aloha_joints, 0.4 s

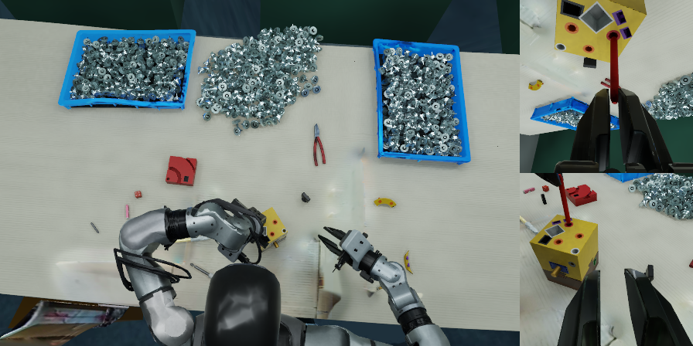R joints 14 -83 4 -21 60 -15 34, 236 -152 150, 53 77 -35, 82 -57 0, 16. L joints -97 49 -65 -19 30 -42 -73, 262 -2 167, 41 -28 -87, 58 82 0, 6. Camera 42 -8 1158, 31 1 -95, 7 -100 1
[-1.694, 0.853, -1.143, -0.337, 0.528, -0.741, -1.268, 0.08, 0.251, -1.440, 0.062, -0.360, 1.046, -0.267, 0.596, 0.20]

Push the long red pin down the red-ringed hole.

[-1.678, 0.844, -1.152, -0.342, 0.554, -0.730, -1.265, 0.00, 0.251, -1.440, 0.062, -0.360, 1.046, -0.267, 0.596, 0.19]
